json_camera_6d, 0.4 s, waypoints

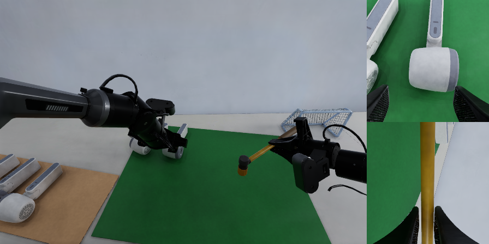R 247 64 493, -55 -6 83, -28 -92 -26, 13. L -60 69 560, 14 38 91, 96 16 -22, 64. Camera 470, 2 -81 -59
{"right": {"position": [0.247, 0.064, 0.493], "rotation": [-0.785, 0.377, -0.491, -0.283, -0.924, -0.257], "gripper": 0.013}, "left": {"position": [-0.060, 0.069, 0.560], "rotation": [0.228, -0.910, 0.347, 0.963, 0.159, -0.216], "gripper": 0.064}}

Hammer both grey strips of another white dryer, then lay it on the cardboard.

{"right": {"position": [0.247, 0.064, 0.493], "rotation": [-0.785, 0.378, -0.491, -0.283, -0.924, -0.257], "gripper": 0.000}, "left": {"position": [-0.047, 0.066, 0.560], "rotation": [0.278, -0.911, 0.304, 0.947, 0.205, -0.248], "gripper": 0.064}}
